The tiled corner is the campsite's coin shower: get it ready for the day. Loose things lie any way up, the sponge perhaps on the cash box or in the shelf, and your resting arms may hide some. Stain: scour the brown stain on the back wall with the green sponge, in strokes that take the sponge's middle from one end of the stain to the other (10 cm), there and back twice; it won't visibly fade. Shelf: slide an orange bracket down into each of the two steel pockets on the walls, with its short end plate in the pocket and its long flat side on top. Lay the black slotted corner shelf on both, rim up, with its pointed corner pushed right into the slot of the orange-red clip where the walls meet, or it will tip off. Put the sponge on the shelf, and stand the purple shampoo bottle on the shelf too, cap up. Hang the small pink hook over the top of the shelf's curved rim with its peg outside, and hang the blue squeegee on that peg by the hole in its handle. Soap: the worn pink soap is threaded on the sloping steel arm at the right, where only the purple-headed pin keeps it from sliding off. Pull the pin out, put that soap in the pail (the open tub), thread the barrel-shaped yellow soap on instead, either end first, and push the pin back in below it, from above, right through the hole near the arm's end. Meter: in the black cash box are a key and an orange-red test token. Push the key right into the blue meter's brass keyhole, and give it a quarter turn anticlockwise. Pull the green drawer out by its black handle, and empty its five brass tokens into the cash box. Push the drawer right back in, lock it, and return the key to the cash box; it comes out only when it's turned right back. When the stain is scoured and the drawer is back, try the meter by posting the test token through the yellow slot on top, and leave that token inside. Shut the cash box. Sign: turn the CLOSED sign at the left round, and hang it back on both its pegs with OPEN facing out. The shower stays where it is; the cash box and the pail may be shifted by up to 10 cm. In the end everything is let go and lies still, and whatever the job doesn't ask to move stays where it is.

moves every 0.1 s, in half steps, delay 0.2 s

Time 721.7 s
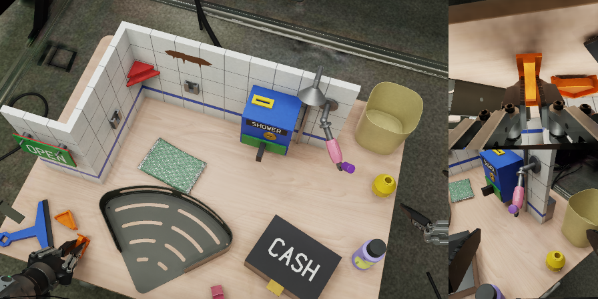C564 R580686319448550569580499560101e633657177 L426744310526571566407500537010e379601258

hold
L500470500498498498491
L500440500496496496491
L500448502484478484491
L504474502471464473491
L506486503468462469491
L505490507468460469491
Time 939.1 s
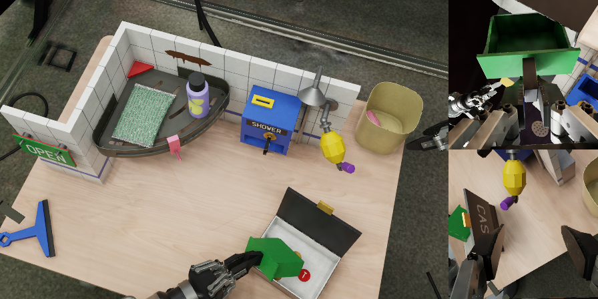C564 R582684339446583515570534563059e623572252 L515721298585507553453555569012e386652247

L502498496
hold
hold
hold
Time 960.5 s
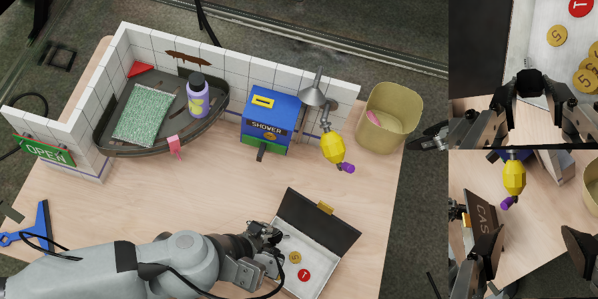C564 R582684339446583515570534563059e623572252 L526737310550579537471555422026e400667262

hold
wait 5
L500500502500500500514
L500500500500500500513
L500500500500500500511
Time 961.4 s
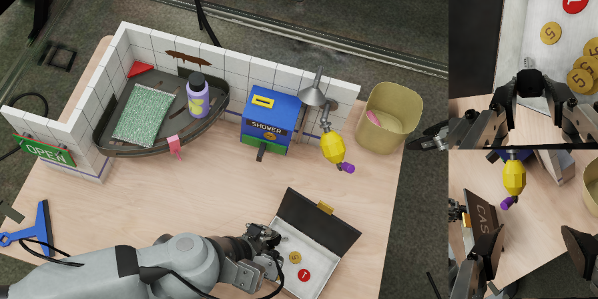C564 R582684339446583515570534563059e623572252 L526738310549579537471554421026e400669259

hold
hold
hold
hold
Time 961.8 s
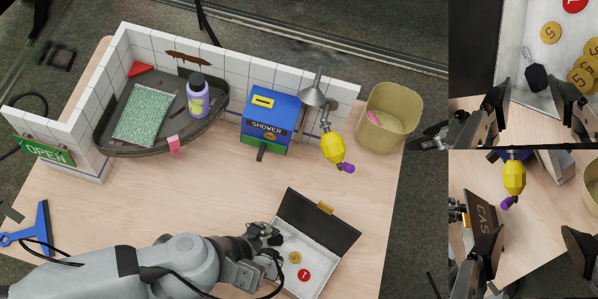C564 R582684339446583515570534563059e623572252 L526738310549579537471554421037e400668259

L476460483
L451422463
L482442464488520499505
L523480473474540501505e510498535
L549504490461534507500e568554563
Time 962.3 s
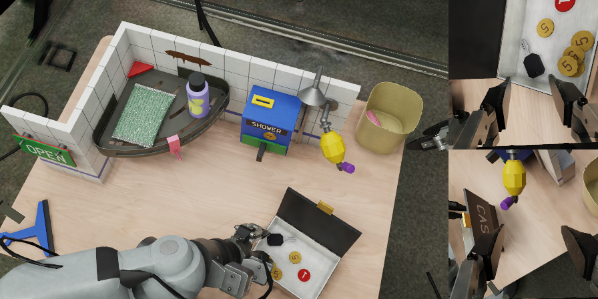C564 R582684339446583515570534563059e623572252 L521730304550580533469552420038e396664259

L571512484449524510500
L563512491443514515500
L539516504442504521500
L518510516467500514500
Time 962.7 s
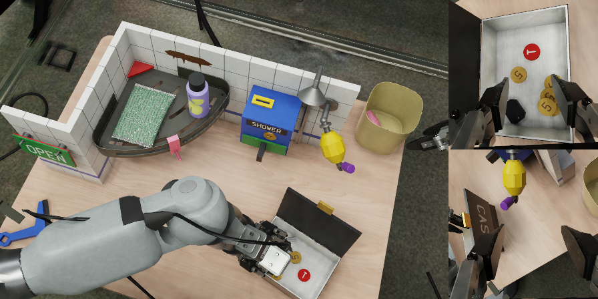C564 R582684339446583515570534563059e623572252 L533731295547587486447515417041e409671272

L506506515493498505500
L498504500
L500502496
hold
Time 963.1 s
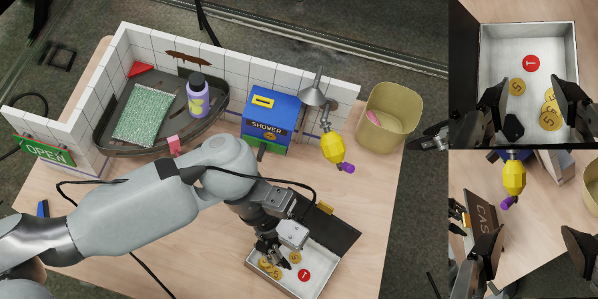C564 R582684339446583515570534563059e623572252 L535733298542587474447500415041e420675281

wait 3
L509522489
L518546482
L520552478
L516544484498498500500e508506499
L515534488e507500505
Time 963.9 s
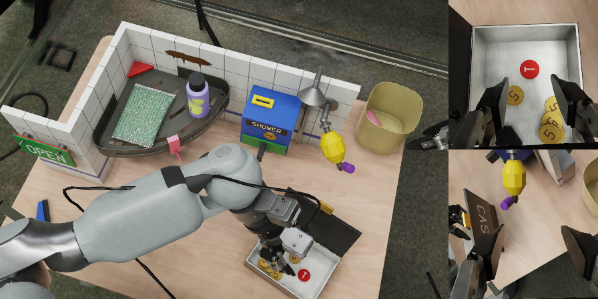C564 R582684339446583515570534563059e623572252 L538738295543587474447500415041e421676280

L511532491
L508518497
L502506502
L498502504
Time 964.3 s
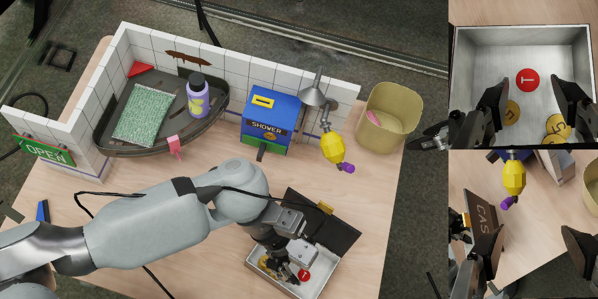C564 R582684339446583515570534563059e623572252 L541744292543586473448500415041e423678279

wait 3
L498502502
L500504502
L500504502
L500504500
L500504498
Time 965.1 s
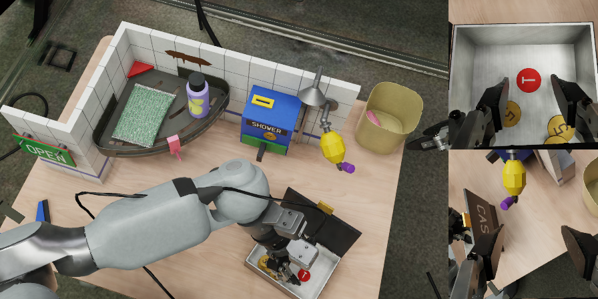C564 R582684339446583515570534563059e623572252 L541745293543586474448500415041e424678279

L500504498
L500504498
L500506498
L500500500
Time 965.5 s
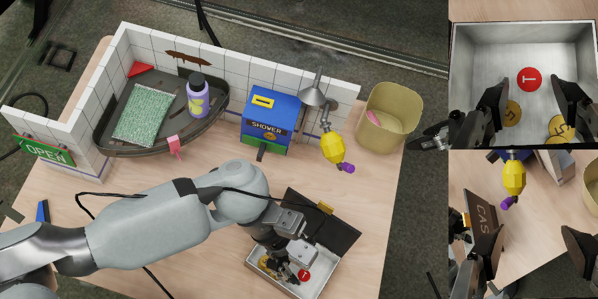C564 R582684339446583515570534563059e623572252 L541746293543586474448500415041e424678279

hold
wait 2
L500502500500500500460
L500500500500500500460
L500502500500500500470
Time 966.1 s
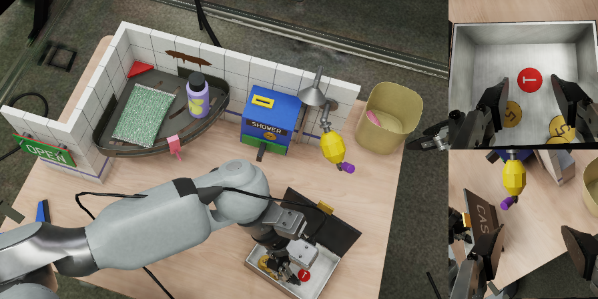C564 R582684339446583515570534563059e623572252 L541746293543586474448500415031e424678279

L500502500500500500476
L500500502500500500476
L500500502500500500476
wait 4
L498470502502502500490
L496438502504504502490
L484420520522524501490
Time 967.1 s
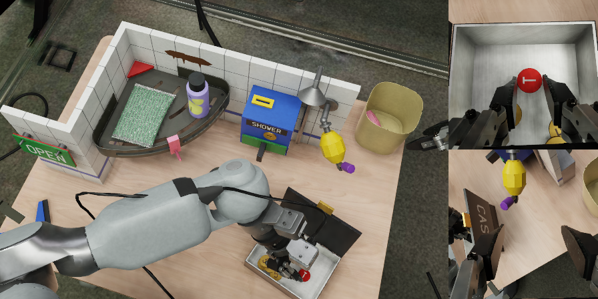C564 R582684339446583515570534563059e623572252 L540745293542587473448499415025e423677281

L472420534538542502490
L464426540545550503490e478422569
L466430538547552505490e478414567
L461434549549550504490
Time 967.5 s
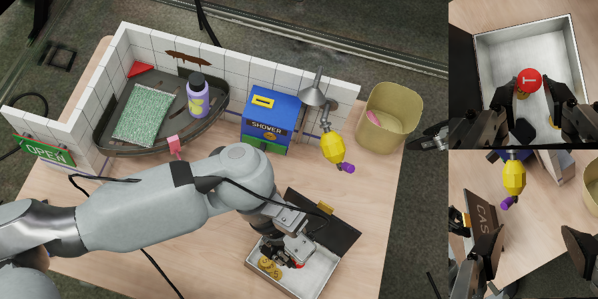C564 R582684339446583515570534563059e623572252 L535730299535592484428515432025e420668289

L466434550549548502490
L465434560551544502490e463420526
L467432562553544502490e458416519
L468434574555542502490
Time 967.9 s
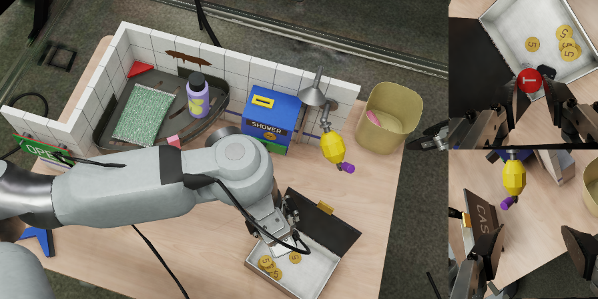C564 R582684339446583515570534563059e623572252 L528719309531595504412530464025e415655297

L473436578555538502490
L474436590557532503490
L477438595559530505490
L484446605561522507490
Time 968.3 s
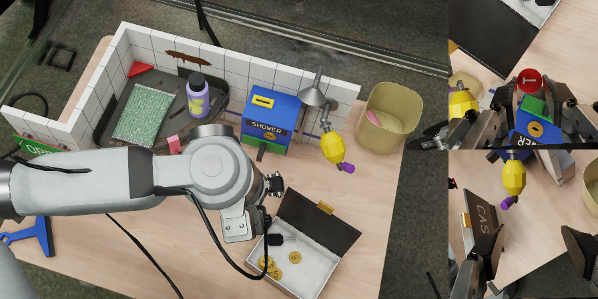C564 R582684339446583515570534563059e623572252 L521704330534586537406533509025e406641297

L487454610560514511490
L495466613556506518490
L498474621557498520490
L504510588540496515490
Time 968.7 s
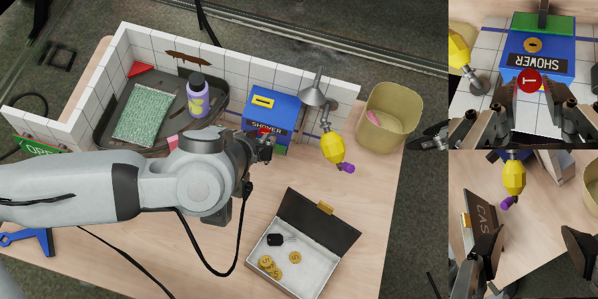C564 R582684339446583515570534563059e623572252 L518693352535568565407518531025e403638295

L501546556523494511490
L499540524509496507490
L498520502
hold
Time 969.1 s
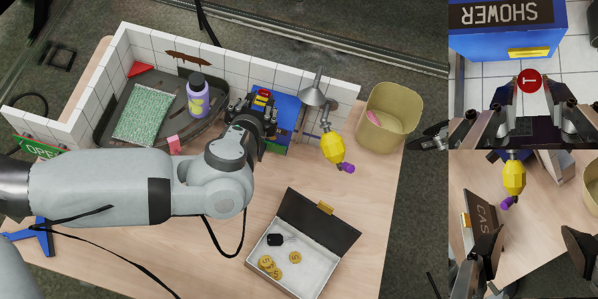C564 R582684339446583515570534563059e623572252 L519694369527550582405500531025e410643299

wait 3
L504500496
L504502496502502498490
L504504498
L500510496
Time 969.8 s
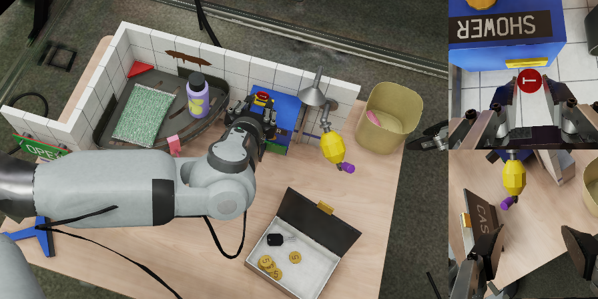C564 R582684339446583515570534563059e623572252 L519696369526550582405500531025e410644300

L500508498
L500508500
L500508500
L500510498
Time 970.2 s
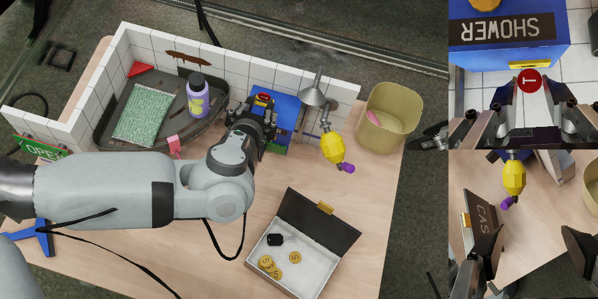C564 R582684339446583515570534563059e623572252 L519696369527550582405500531025e410644299

L502510498
L500512498
L500514498
L500516496
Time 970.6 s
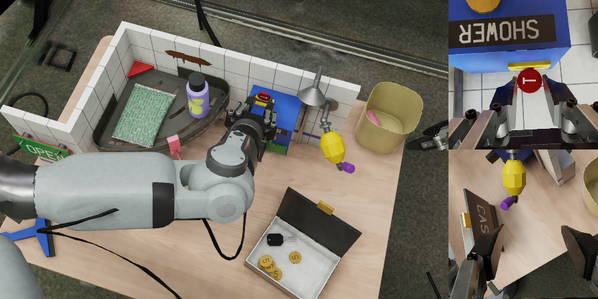C564 R582684339446583515570534563059e623572252 L519697370527549583405500531025e410644299

L500518496
L497520494
L497520494
L500500500500500500490
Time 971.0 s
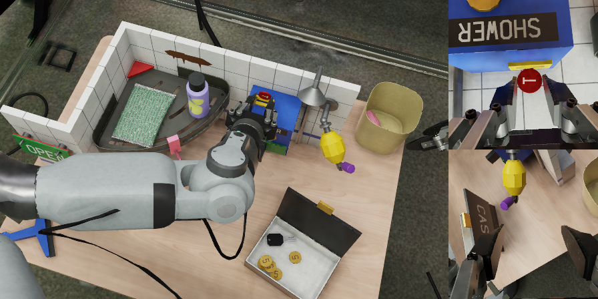C564 R582684339446583515570534563059e623572252 L520697370527548583405500531025e411645299

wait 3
L500504498
L498504496
L497504494498500502490
L497504494
L497506494496500502490
L497506494
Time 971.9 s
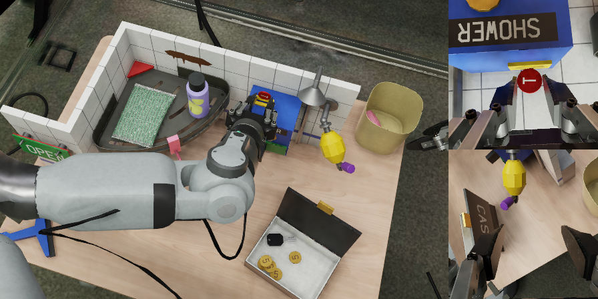C564 R582684339446583515570534563059e623572252 L519697370527548583405500531025e411645299

L498508496
L498512496
L497514494
L497516494
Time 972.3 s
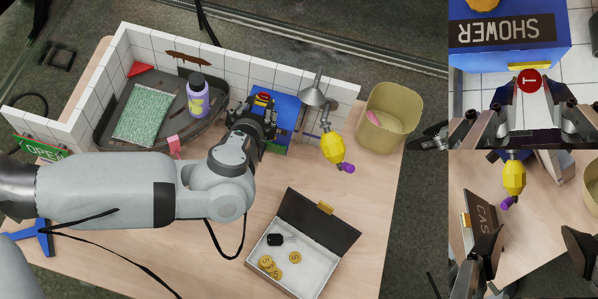C564 R582684339446583515570534563059e623572252 L519697370527549583405500531025e411644299

L500500500500500500490
hold
hold
hold
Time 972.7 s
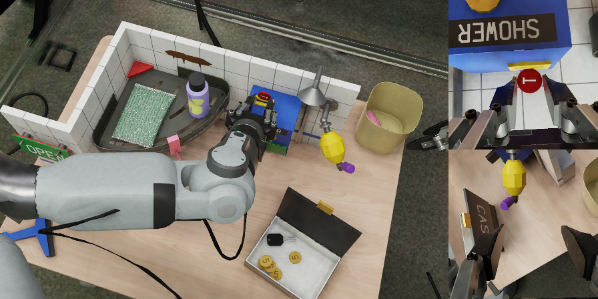C564 R582684339446583515570534563059e623572252 L519697370527549583405500531025e411644299

L500502498
L500504496
L498504496
L497504494
L497506494498500502490
L497506494
L497508494
L498510496
L498514496
L498516496
L498518496
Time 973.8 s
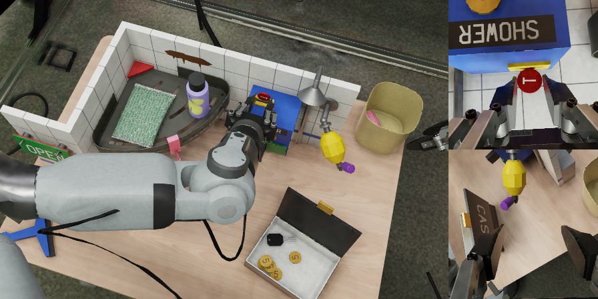C564 R582684339446583515570534563059e623572252 L519697369527549583405500531025e411644299

L500500500500500500490
hold
hold
hold
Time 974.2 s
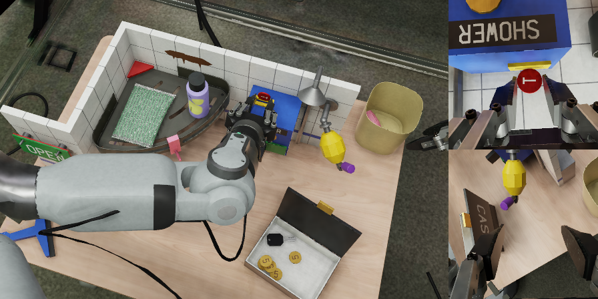C564 R582684339446583515570534563059e623572252 L519697370527548583405500531025e411644299

L500504500
L498506500496502500490
L498508500
L498510498
L498514498
L498516498
L498518496
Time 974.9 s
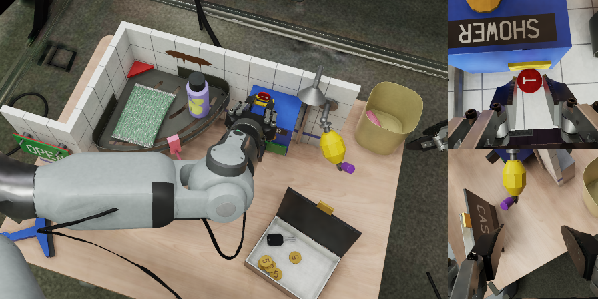C564 R582684339446583515570534563059e623572252 L519697370528549583405500531025e410644299

L500500500500500500490
hold
hold
hold
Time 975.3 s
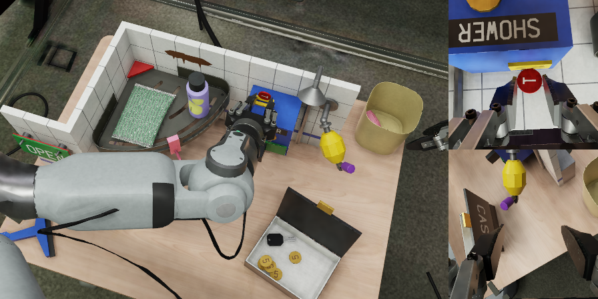C564 R582684339446583515570534563059e623572252 L519697370528549583405500531025e410644299

hold
L500502498
L498504496
L498504496
L497504494
L497504494
L495504495498500502490
L495506495
L495506495
L496502500
L496506500
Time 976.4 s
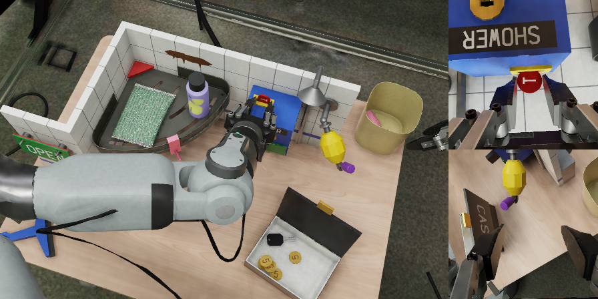C564 R582684339446583515570534563059e623572252 L519698369528550582405500532025e410644299

L496508500
L498510500
L500510500
L500510500
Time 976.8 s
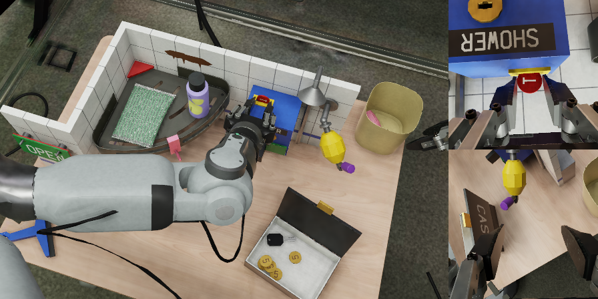C564 R582684339446583515570534563059e623572252 L519698369527550582405500531025e410644299

L502508500
L502510500
L502510500
L500508498
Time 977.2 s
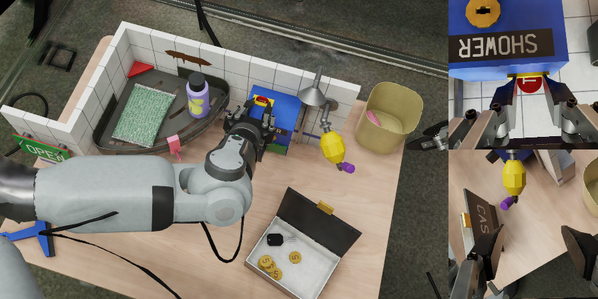C564 R582684339446583515570534563059e623572252 L519699369527549583405500531025e410645299

L500500500
hold
hold
hold
hold
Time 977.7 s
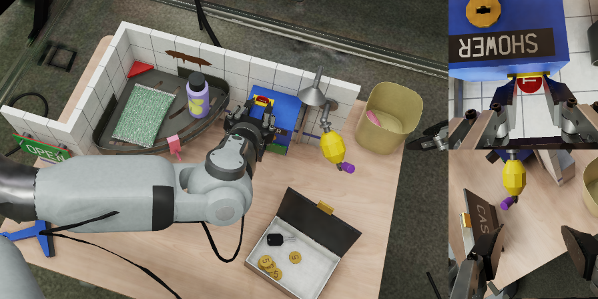C564 R582684339446583515570534563059e623572252 L519699369527549583405500531025e410645299

L500502500500500500514
L500500500500500500512
L500500500500500500510
L496502502
L496502502
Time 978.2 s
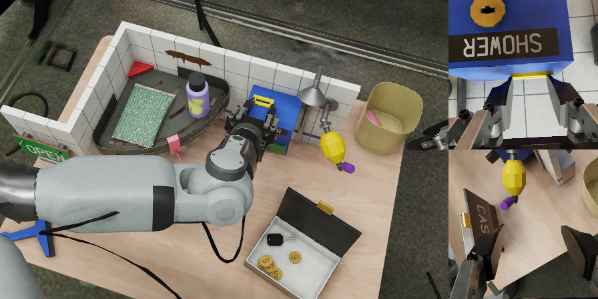C564 R582684339446583515570534563059e623572252 L519699369528549582405500532034e410645299

L496502502
L494502503
L494502503
L496502502
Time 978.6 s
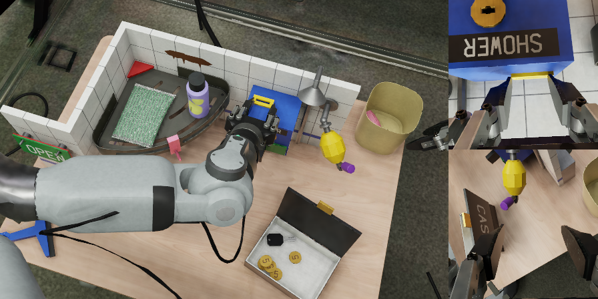C564 R582684339446583515570534563059e623573253 L519699369528549582405500532035e410644299

L496502502
L496502502
L496502502
L496502502
L496500502
L496500502
R467524480497482506460 L492484487
R437546459495464511460 L487466473
R422560449491456513460 L474446451495496493508
R424556450491456513470 L460430436492490485508
R424556452493456513482e480564555 L437438443481478474506
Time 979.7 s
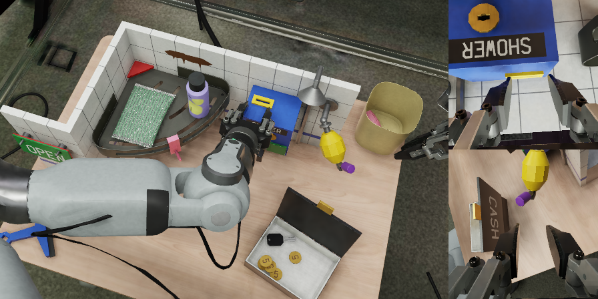C564 R574689333441580503556539573024e621577258 L515697364526552582405500530037e407643297

R424556450493456513495e478570551 L422454451470470463500
R422554453493458513500 L409456462469466461500
R422554453493456513500 L409458464471466461500
R455532473495474509500 L405468465472464463500
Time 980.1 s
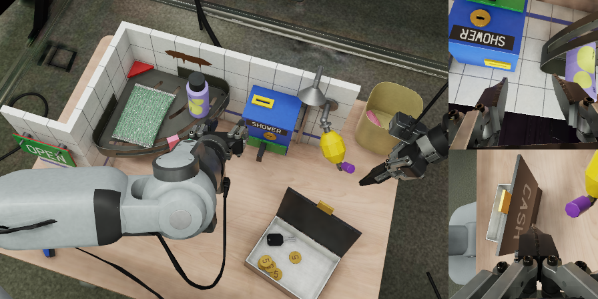C564 R556702321437574476523547585000e615590270 L498689351522564573404527505043e393630284

R487512493498494502500e501524506 L402478467472464465500
R504498504e513510492 L398490468470466465500
L392498468470466465500
L384508469470464465500
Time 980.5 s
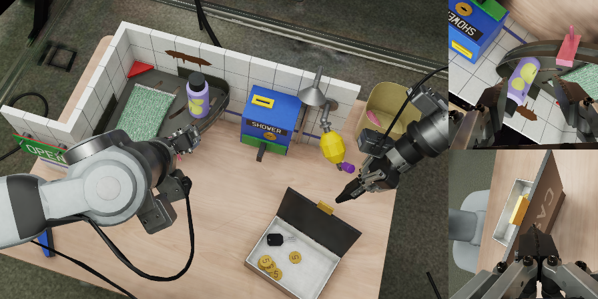C564 R551706318438571467511549586000e611596275 L480688343523575562415547475043e381613264

L381520468468462465500e509388388
L377528468466464468500e518404413
L377536468466466470500
L378542470468464469500
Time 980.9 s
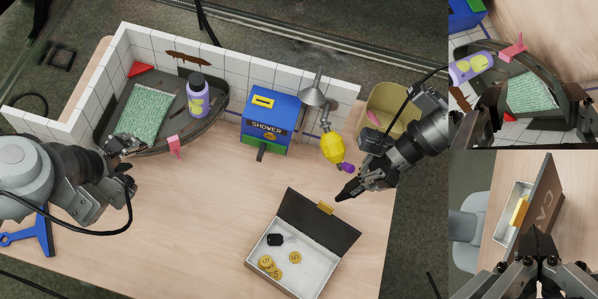C564 R550706318438571468511549586000e612597275 L459691334531582548440556443043e378591240

L378546470468466469500
Re509510495 L380552472468468471500
Re509510495 L378558474471466473500
L384564471471468473500e497506543
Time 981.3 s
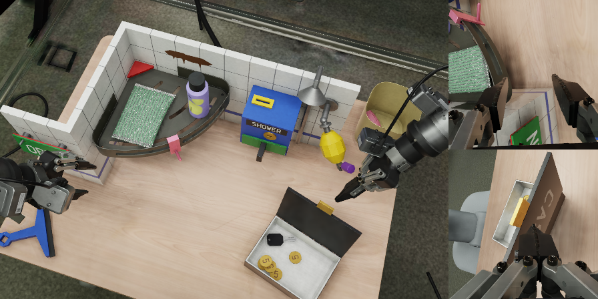C564 R551706318438571467511549586000e612597274 L434701325543583534474548416043e381582233

L386570469469472473500e492520555
L388576469471474477500
L388578473473474479500
L392580470471476479500
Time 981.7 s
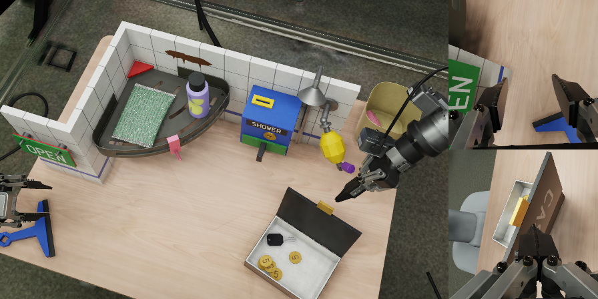C564 R550706318437571468511549586000e613598274 L416712319554580527499533406043e380585240

L390584473471476479500
L393580480475474479500
L393582482474472471500e494686497
L422566491481480476500e501652508
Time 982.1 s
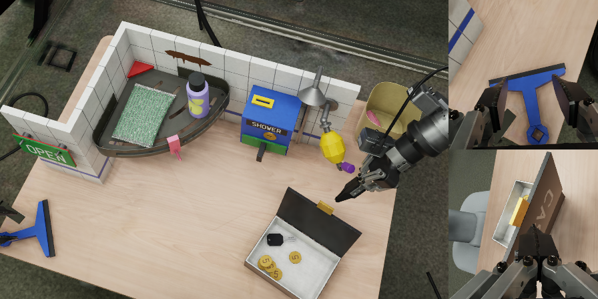C564 R550706318437571468511549586000e613598274 L396727312562576521518512402043e377600247

L450550502486488482500e504618518
L473534511490494485500e507586523
L488518518497498492500e507552521
L494506521
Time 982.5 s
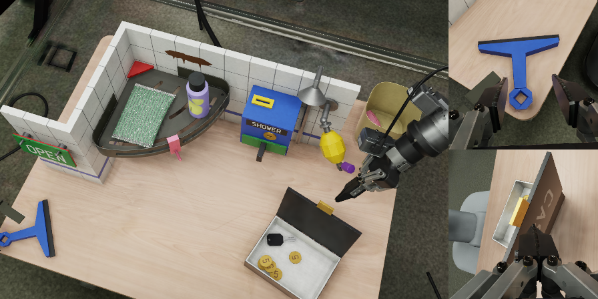C564 R550706318437571468511549586000e613598274 L386734308566572521528501404043e376616244

L502498514
L503498508
L503498506
L503498506
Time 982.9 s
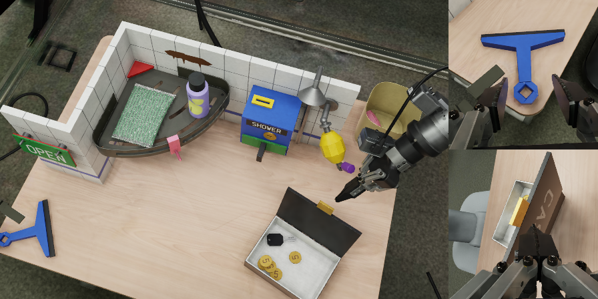C564 R550706318437571468511549586000e613598274 L384736309567571520529500404043e377622247

L505498505
L505498505
L503498506
L503496508
L505496507
L505498505
L505498505
L505498507
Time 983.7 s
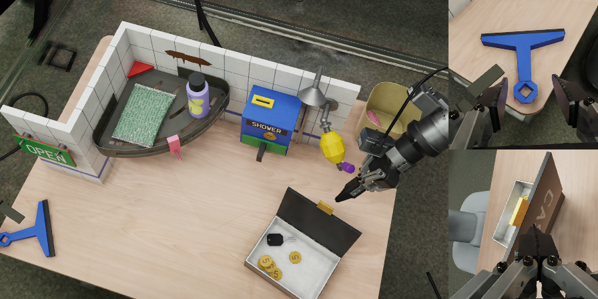C564 R550706318437571468511549586000e613598274 L384736309567571520529500404043e377622247

L505498507
L505496507
L503498508
L503498508
L505498507
L505498505
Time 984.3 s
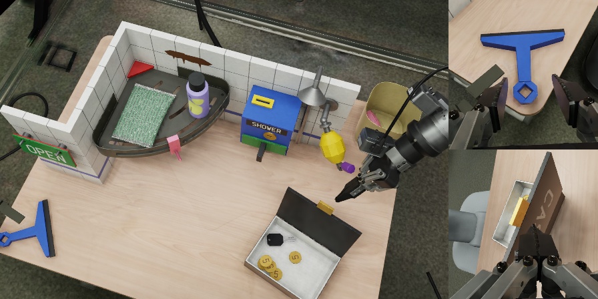C564 R550706318437571468511549586000e613598274 L384736309567571520529500404043e377622247

L503498506
L503496508
L505496507
L505498505
L505498507
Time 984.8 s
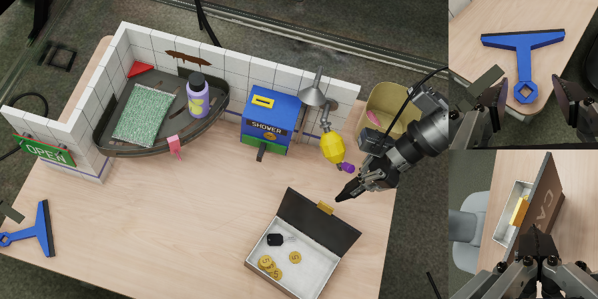C564 R550706318437571468511549586000e613598274 L384736309567571520529500404043e377622247

L505496507
L505496507
L505498507
L505498507
L505498507
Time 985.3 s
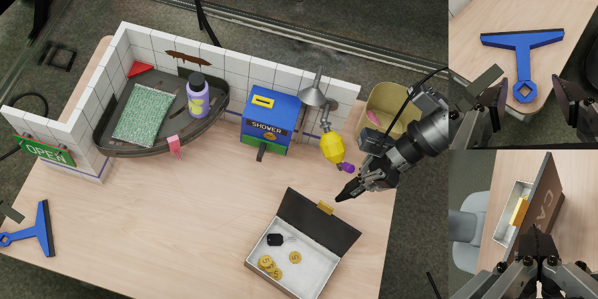C564 R550706318437571468511549586000e613598274 L384736309567571520529500404043e377622247

L503498508
L503498508
L503498508
L505498505
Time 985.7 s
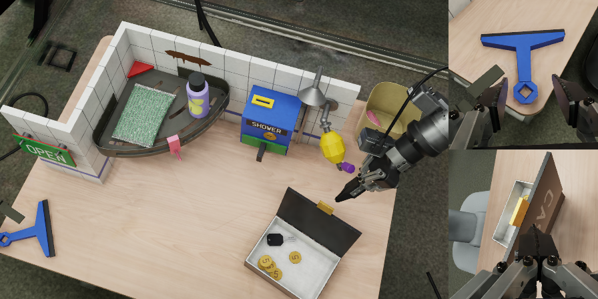C564 R550706318437571468511549586000e613598274 L384736310567571520529500404043e377622247

L505496505
L503496506
L505498507
L505498507
